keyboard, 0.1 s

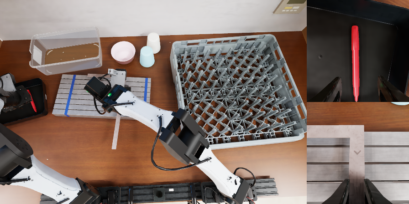R -136 723 345, 4 77 64, 100 0 -6, 17. L -546 716 300, -22 89 41, 86 -2 50, 40. Camera 795, 0 93 37, 100 0 0

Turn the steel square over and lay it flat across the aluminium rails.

R> f2 x17
